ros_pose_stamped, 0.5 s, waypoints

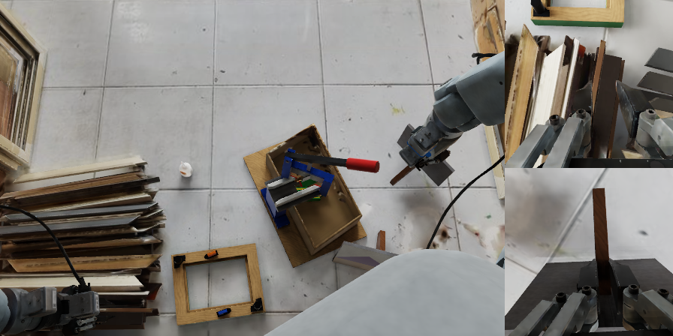R 306 -547 74, 1 -4 -100, 99 13 0, 12. L 343 227 120, -17 -47 -86, -94 33 0, 23. Camera 105 27 1190, 32 -18 -93, -50 -87 0
right_pose: {position: {x: 0.3059, y: -0.5470, z: 0.0743}, orientation: {x: 0.659, y: 0.752, z: -0.014, w: 0.018}}
right_gripper: {position: 0.0118}
left_pose: {position: {x: 0.3429, y: 0.2270, z: 0.1201}, orientation: {x: 0.559, y: -0.787, z: 0.150, w: 0.213}}
left_gripper: {position: 0.0233}

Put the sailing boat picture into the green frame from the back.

right_pose: {position: {x: 0.3050, y: -0.5464, z: 0.0745}, orientation: {x: 0.952, y: 0.305, z: -0.003, w: 0.021}}
right_gripper: {position: 0.0000}
left_pose: {position: {x: 0.3425, y: 0.2270, z: 0.1199}, orientation: {x: 0.559, y: -0.788, z: 0.150, w: 0.213}}
left_gripper: {position: 0.0221}
